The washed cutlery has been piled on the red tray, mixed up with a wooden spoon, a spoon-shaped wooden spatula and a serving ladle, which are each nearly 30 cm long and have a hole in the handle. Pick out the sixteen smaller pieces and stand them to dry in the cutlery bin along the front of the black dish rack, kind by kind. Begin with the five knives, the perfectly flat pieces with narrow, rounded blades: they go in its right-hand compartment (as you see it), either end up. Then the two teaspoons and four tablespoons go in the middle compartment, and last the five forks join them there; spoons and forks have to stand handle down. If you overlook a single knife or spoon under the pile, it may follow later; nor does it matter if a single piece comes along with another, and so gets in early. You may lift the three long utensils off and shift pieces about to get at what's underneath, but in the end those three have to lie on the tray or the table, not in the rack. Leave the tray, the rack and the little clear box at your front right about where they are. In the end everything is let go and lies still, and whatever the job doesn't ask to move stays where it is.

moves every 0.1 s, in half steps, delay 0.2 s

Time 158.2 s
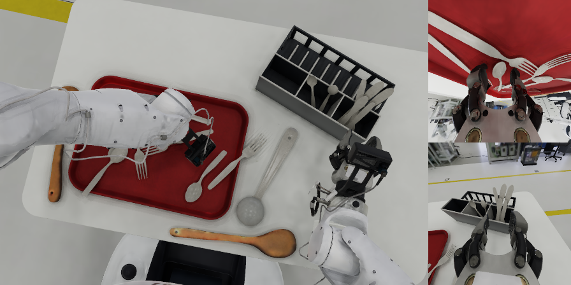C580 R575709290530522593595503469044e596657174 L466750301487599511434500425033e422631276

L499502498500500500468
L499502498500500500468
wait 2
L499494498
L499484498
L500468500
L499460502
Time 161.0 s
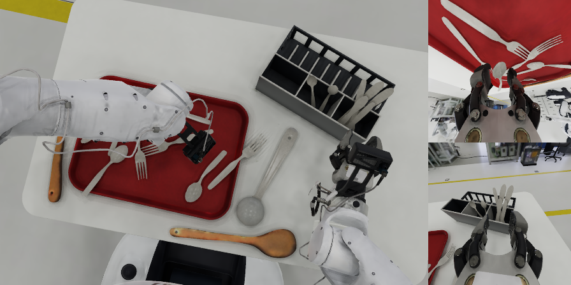C580 R575709290530521593595503469044e595658173 L466737300488599511435501424033e417622279

L558472514497482476490
L563466517496480472490
L563466517498480471490
L563466517499478473490
L565468515497478474490
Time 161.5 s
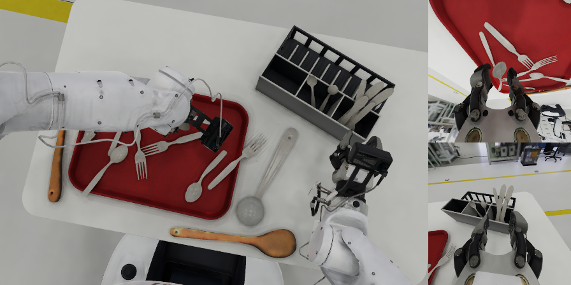C580 R575709290530521593595503469044e595658173 L480730303507599508449511415033e415621279

L565468515496478472490
L563470515496478472490
L563470515496480472490
L563468515496480472490
L563468515497478474490
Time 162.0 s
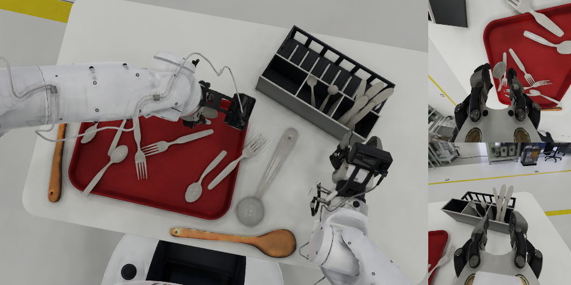C580 R575709290530521593595503469044e595658173 L497721307530595508469518407033e413622278

L563470515497478474490e498524494
L564470513496480472490e500528494
L565470510496478472490
L564470513496478472490
L567470510496480472490
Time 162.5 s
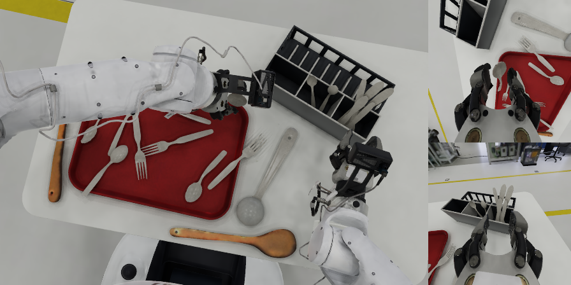C580 R575709290530521593595503469044e595658173 L512713311549586514493520402033e414626277

L563470511497480474490
L565468510497480474490
L566468512496480472490
L566470512496478472490
L563472511496478472490
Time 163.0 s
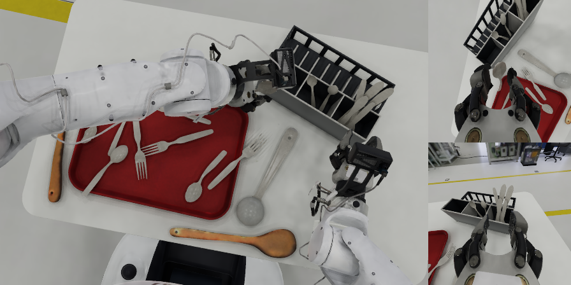C580 R575709290530521593595503469044e595658173 L529704315566572523516516403033e417632276

L565470508496480472490
L563472511494480473490
L563470511494480473490
L564476513496478472490
L566480512496478472490
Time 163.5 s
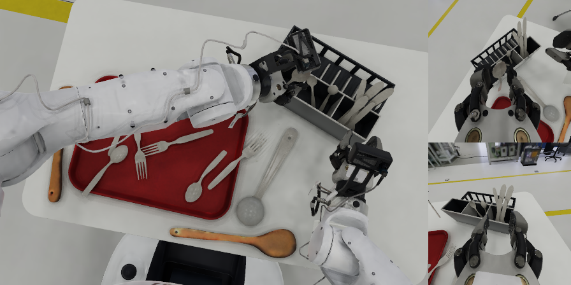C580 R575709290530521593595503469044e595658173 L545695318576555534537506407033e425638273

L563490509495480474490
L561494510495480474490
L540518503497486482490e546540466
L522540498497490488490
L503564495496494495490
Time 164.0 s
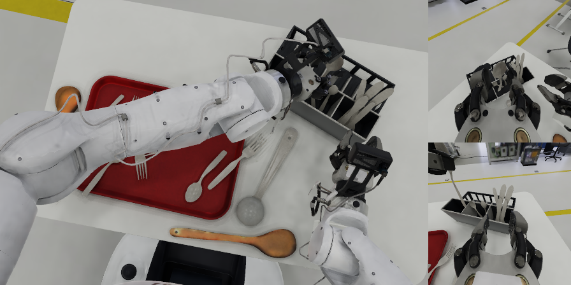C580 R575709290530521593595503469044e595658173 L560692321580538546552494415033e436646267

L495572489
L488576489
L490574486
L492562488
L495554489
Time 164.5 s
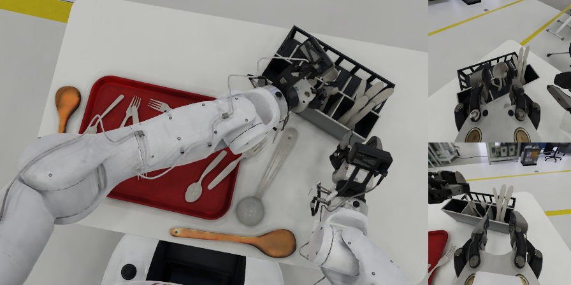C580 R575709290530521593595503469044e595658173 L559709319580536548554492416033e441653261

L496536493
L498526494
L499512496501500502514
L501506496501500502513
L501502496502502499511
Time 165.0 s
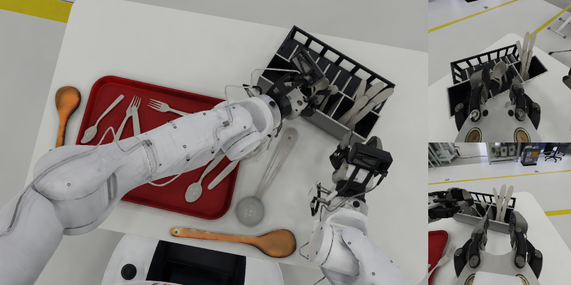C580 R575709290530521593595503469044e595658173 L558716319580537548554492416034e444655258

hold
L499504498
L500504500
hold
L493494491
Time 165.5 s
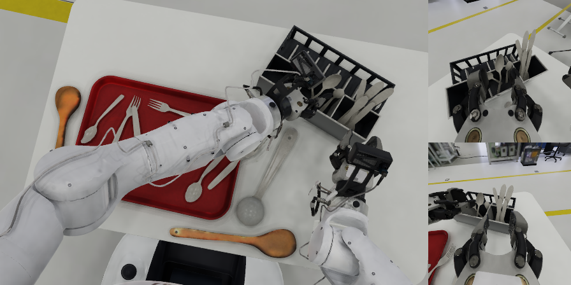C580 R575709290530521593595503469044e595658173 L558716319580537548554492416044e443655258

L486486487
L465464481
L454444471
L461442474
L473448479
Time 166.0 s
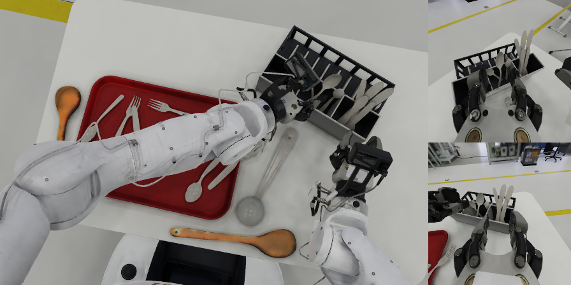C580 R575709290530521593595503469044e595658173 L551709314579537548554492416044e433655261

L487470491
L496488499
L501496502
L501496502
L499498502
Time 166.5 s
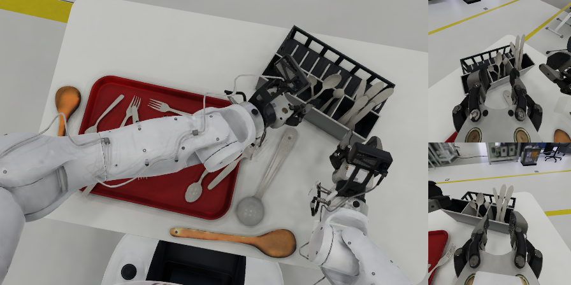C580 R575709290529521593595502470044e595657173 L548704312580536547553492416044e422654263

L499498502
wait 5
R491502496499494496500 L488498501
R481506493498488492500 L476498503
R464512490494478485500 L454502505
R451514487491470482500 L437502504
R446514484488466481500 L426504505
R446514484490466480500 L428504502
R446514484490468480500e511484501 L430504501
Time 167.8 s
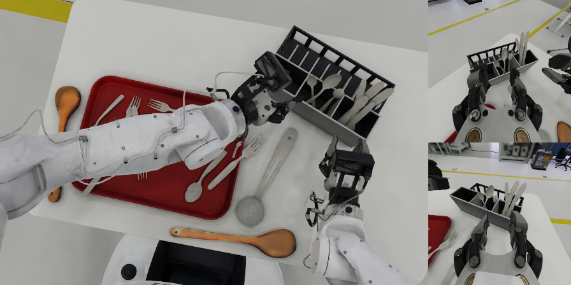C580 R564712287510525596599487493044e598654174 L534703314580536548553493416044e412653263

R446516484490468480500e509488502 L428504502
R447514482490468480500 L426502503
R447516482490468480500 L426504503
R446514484490466480500 L428504502
R446514486490466480500 L428504502
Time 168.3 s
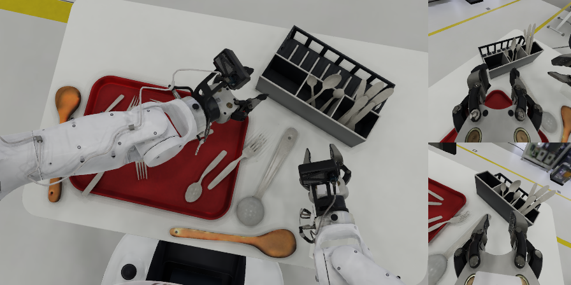C580 R551716283490533594594472520044e601650175 L518703315580536548553493416044e398649261

R448512486492468479500 L426504505
R448512486493468481500 L426504505
R446514484491468482500 L426504505e449486473
R448514486490468480500 L426504503e452486470
R446512486490468480500 L426506503
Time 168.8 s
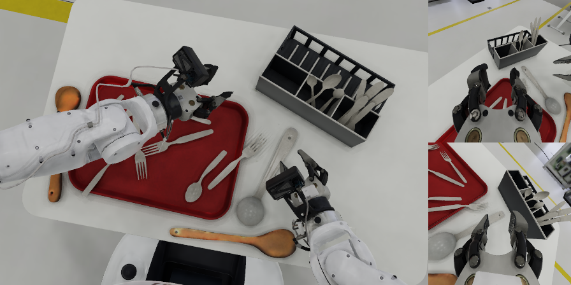C580 R537721279470545584577459550044e602648179 L500703316580536547553493416044e384644257

R446510486493468481500 L426504505
R444510487493466481500 L426504505
R444512485490466480500 L426504505
R445510489491468482500 L426506505
R442510487493468481500 L426504505
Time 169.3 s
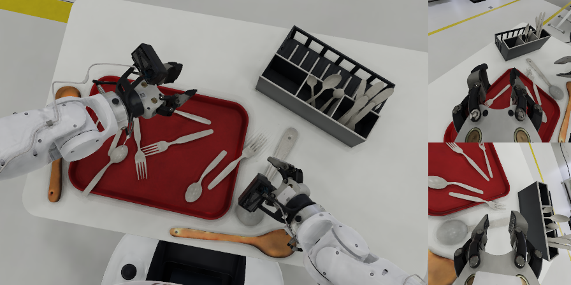C580 R523726274456560567549453574044e602649185 L481704317580536547553493416044e374639251

R444512487493468481500 L424504505
R444512487491468482500 L423506508
R447514488492468479500 L423506508
R447514490492466479500 L423506506
R444514487491466482500 L423508506
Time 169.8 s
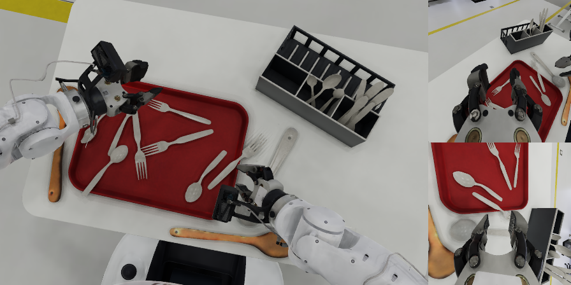C580 R508730269451575545513455589044e597654196 L462703319581536547553492415044e366632245

R447512490493468481500e463524546 L423508506
R451512489493468481500e459524547 L423508506
R454510492491468482500 L423508506
R463508494491470482500 L426508505
R472506498493474483500 L435508504
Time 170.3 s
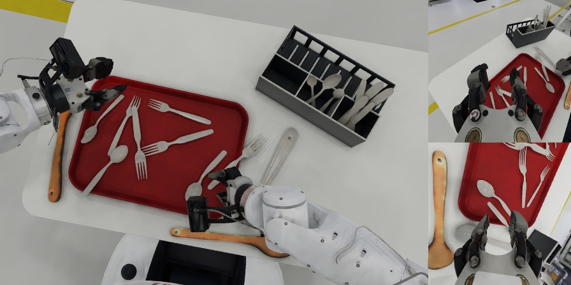C580 R496734265454585525482463591044e589658207 L445703320581535547553492415044e362627241

R483504499496480487500 L451508504e491498484
R483506499494476485500 L463506500e494500487
R479508493491472482500 L467506501
R484502502495482489500e478476552 L477504500
R487502499495480489500e477466559 L490504501
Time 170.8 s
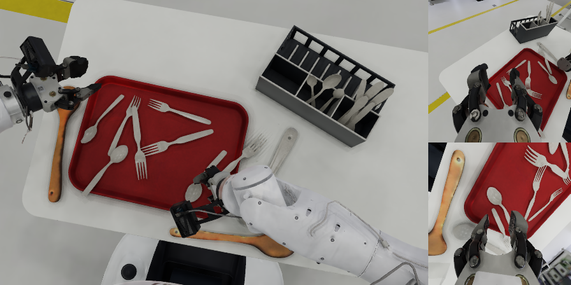C580 R490735263464593508455475586044e580657220 L433704321580536547553492416044e360626239

R493506498494472481500 L498504499
R490502503497482488500 L498504499
R490502503495482489500e469466551 L498504499
R493506496491474484500e456454563 L498504499
R495502506496478487500
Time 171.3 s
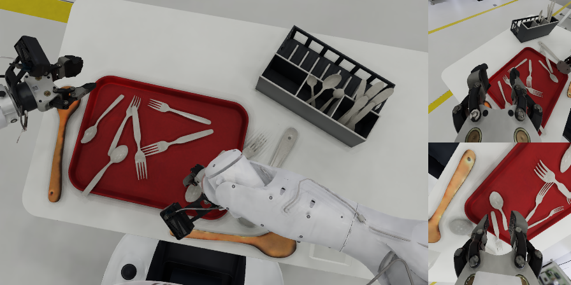C580 R488736261472596497440485578044e573652230 L433704321580536548553492416044e360625238

R497502505496480487500
R495506497493474483500
R489502499495482489500e452444549
R500500506499488490500e461452538
R504502507499486490500
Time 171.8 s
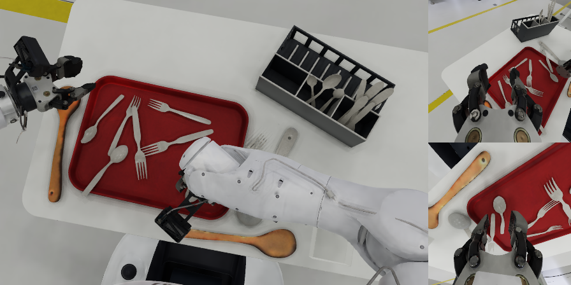C580 R485737260485598487424496565044e563644241 L432704321580536548554492416044e360625238

R501502502498490494500
Re490486509
R504500501e495488506
R503500503
hold
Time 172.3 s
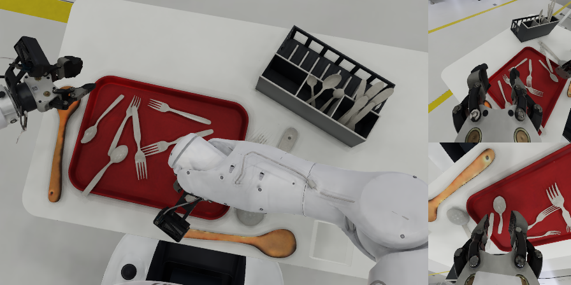C580 R485737261490599486420500560044e557638246 L432704321580536548553492416044e360625238

hold
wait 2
R500506500505502494505
R501512502512502490505
R499528498517498487500e464486512
R498540494519498486500e452486514
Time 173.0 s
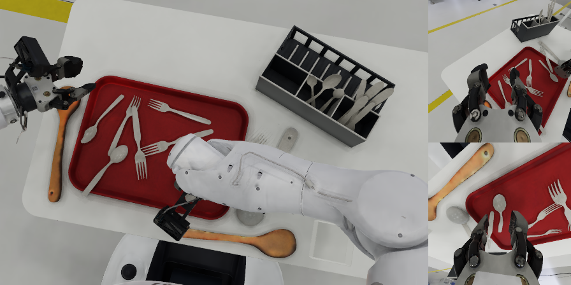C580 R485739262494600492421500561048e554638246 L432704321580536548553492416044e360625238

R504544499513496488500
R506546500506498492500
R502538499
R499528496e476492505
R500516500e477480509
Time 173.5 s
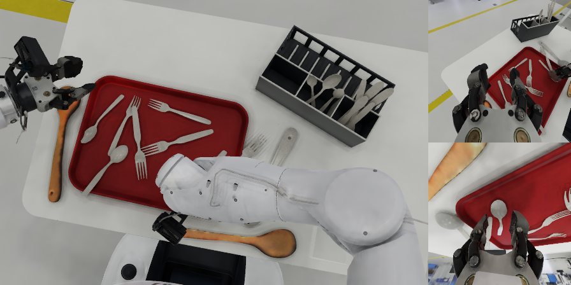C580 R486749262501600500420501560049e548638248 L432704321580536548553492416044e360625238

R506506505
R506502505500500500460
R502500501500500500460
R501502502500502500463
R502502501500500500465
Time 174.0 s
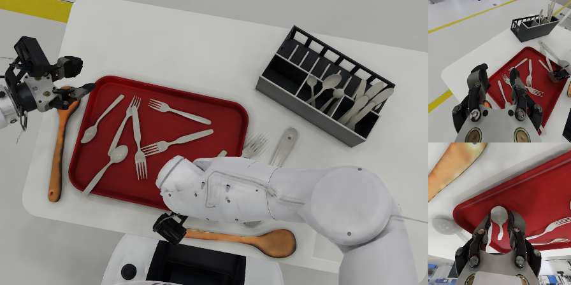C580 R485750261500600499420501560036e544637248 L432704321580536548553492416044e360625238

R502502501502500499465
R502502501502500499465
R502492501
R502484499
R500458500e504458513
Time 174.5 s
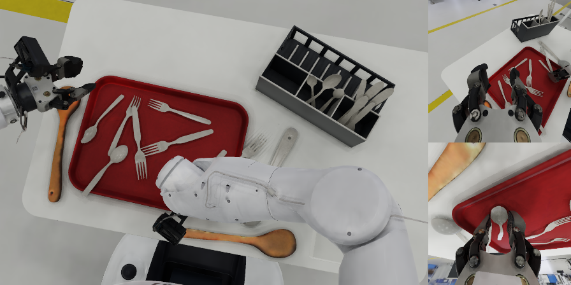C580 R485750262501600500420500560036e545635249 L432704321580536548553492416044e360625238

R498438501e506440519
R500440506
R501452504
R501472502
R499488502
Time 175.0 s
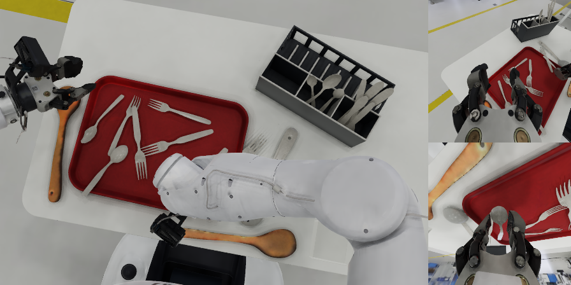C580 R486739261501600500420501560036e546628251 L432704321580536548553492416044e360625238

hold
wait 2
R506492505499506504490 L499512496495498506500
R513488511499510511490 L498524492491496511500
R529480523499520519490 L498540486485494519500
R539472528500526523490e580472489 L495554483480492524500
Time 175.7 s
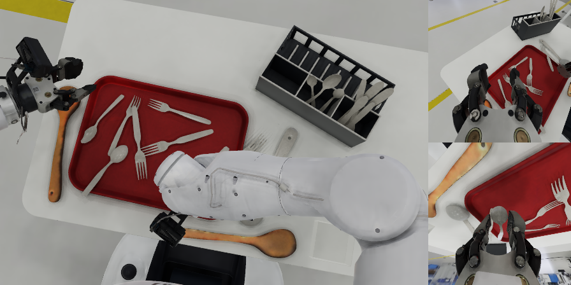C580 R487737263497600500422498563036e551625250 L432707320578541547555491417044e360625239

R545468535501528525490e586472481 L496560480479492527500
R545466535501528525490 L498560480477492528500
R547468534501530527490 L503550482476492526500
R545466533501528527490 L504542484476492526500
R545468533499528527490 L503532489479492527500
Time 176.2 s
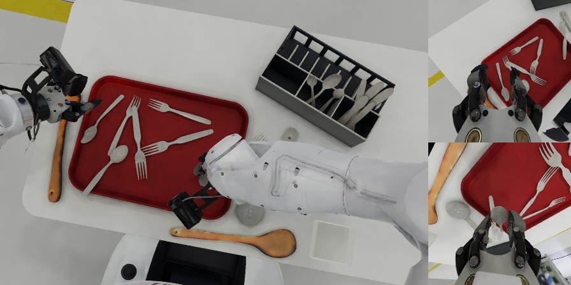C580 R497729271475597504442482580036e571620245 L430723315560568541564490423044e361626240

R543466535499530527490 L504526493479494527500
R545466535501530527490 L505520494478494525500
R545466535501528527490 L505518496479492527500
R545468535501528527490 L503516497477492528500
R546468537501530527490 L505514496476492526500
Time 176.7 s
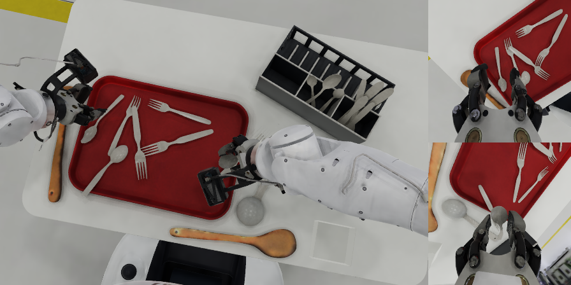C580 R509720280453587514473470592036e589619233 L429732311534590526572492431044e366630246

R545468535499530525490 L502512501479492527500
R545468533499530525490 L502510499479492527500
R546468537501530527490e537514448 L502508501479492527500
R547470534501530527490e533516449 L502510501479492527500
R547470534499530527490 L504506501483494521500e543524527
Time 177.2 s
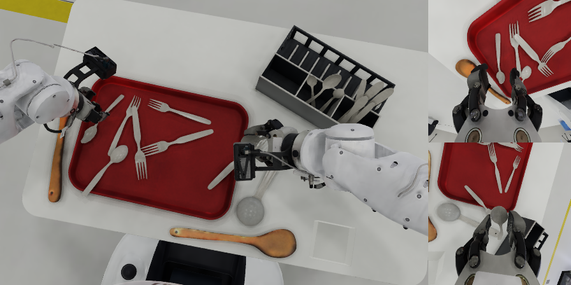C580 R519712289439574529505467594036e599620221 L428736310508599507578498437044e374634254

R547470534499530527490 L502504501489494513500e532518518
R550470538501530527490 L501502502495496506500
R550470536501530527490
R547470534499530525490
R547470534499528525490
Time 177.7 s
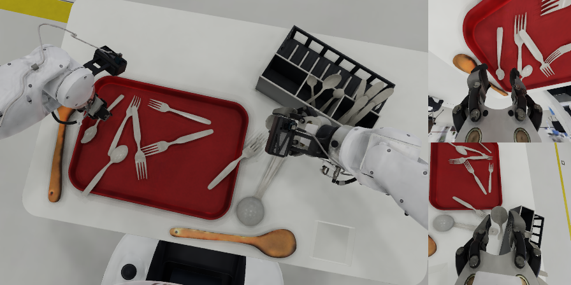C580 R530704297433559544534472590036e605622212 L428737310500600500580500439044e381637259

R548470536501528527490
R550470536501530527490
R549474532501530525490
R549474534501530525490
R549480534499530527490
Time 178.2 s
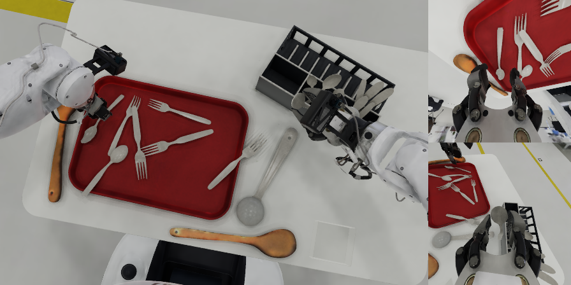C580 R542695307435542563563484576036e607624206 L428737310500600500580500440044e381637259

R549484534499528527490
R549490532501528525490
R549494534501530525490e497524490
R546498530499528525490e496526493
R546500530499528525490
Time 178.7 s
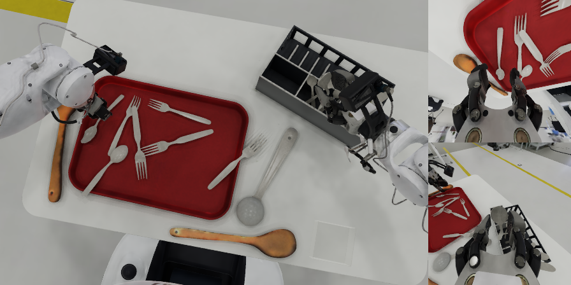C580 R554691316445527579582502557036e607627204 L428737310500600500580500440044e381637259

R533518520501520518490
R519534509501514512490
R507558494500506506490
R499568488
R496576485
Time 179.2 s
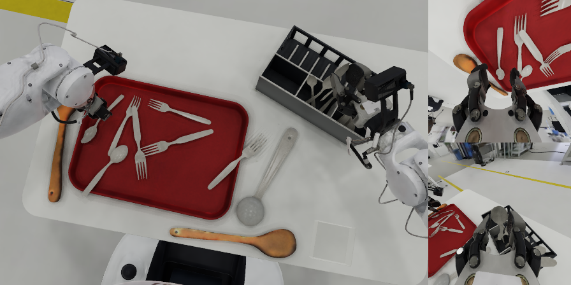C580 R560696319453519586588512545036e605633205 L428737310500600500580500440044e381637259

R496574485
R496560487
R497550488
R498534492
R498526494
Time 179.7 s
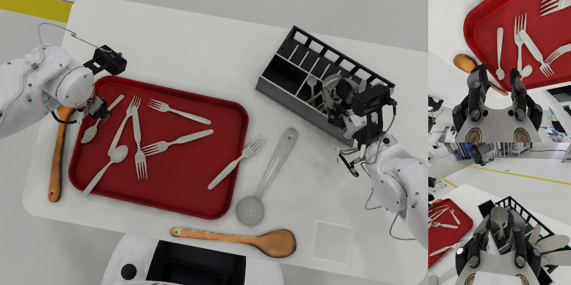C580 R559711316453520586588513545036e601640208 L428737310500600500580500440044e381637259

R499512496498500499514
R499506496498500499510
R499500498500500500508e500506492
Re500508494
hold
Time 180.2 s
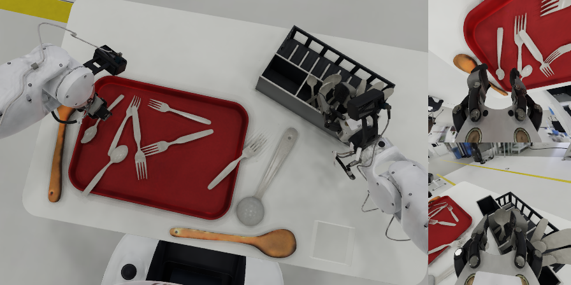C580 R559714316453521586588512545044e600642209 L428737310500600500580500440044e381637259

hold
hold
hold
R506494492
R510492483
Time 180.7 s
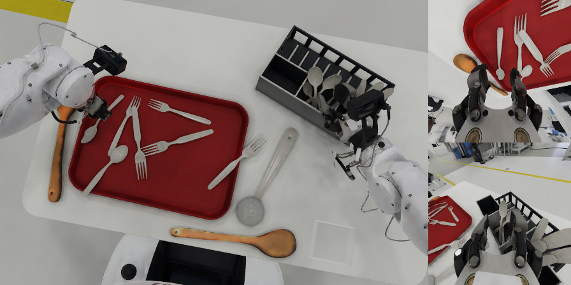C580 R559714316453521586588513545044e600642207 L428737310500600500580500440044e381637259

R513480471
R514472469
R513472473
R510478478
R504486484
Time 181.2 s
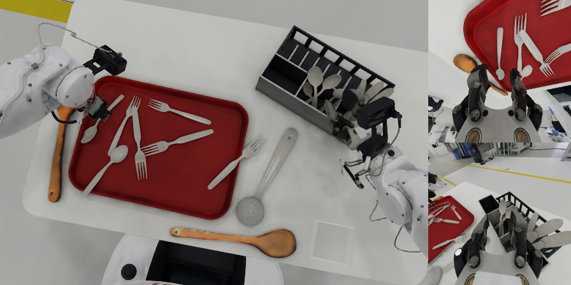C580 R563709309453521586588513545044e604638202 L428737310500600500580500440044e381637259

R505490488
R501490489
R503488489
R501488489
R504488491
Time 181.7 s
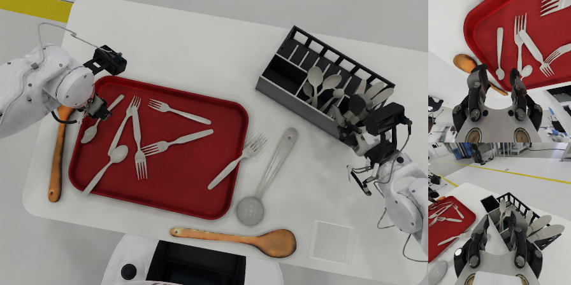C580 R564706306453521586588513545044e606635199 L428737310500600500580500440044e381637259

R504490491
R500494494
R497498497
R496500499
hold
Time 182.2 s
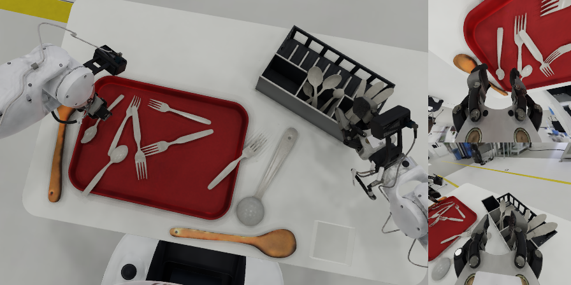C580 R565704305453521586588513545044e607634197 L428737310500600500580500440044e381637259

hold
L500506500495500504479
L500512500490500507479
L501524502484500511486
L499532502482500516500
L501538502487498512500
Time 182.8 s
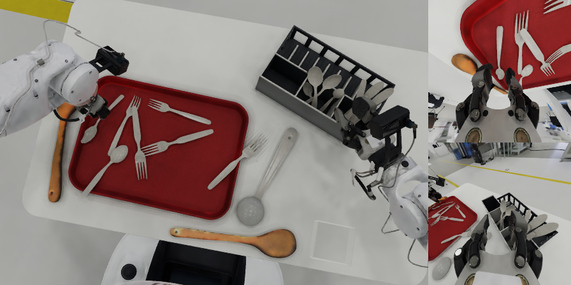C580 R565704305453521586588513545044e607634197 L428740309495600493580500439024e386639261

L501542504493498506500
L496536501
L497530497
L498520499
L498514499
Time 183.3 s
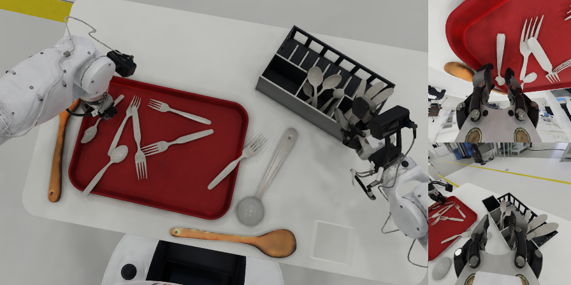C580 R565704305453521586588513545044e607634197 L428748310490598486580500440024e396643265

L498506499500502500476
L499504498500502500476e502492506
L499502498500500500488e502492506
L496502499500500500492
L496502499500500500492
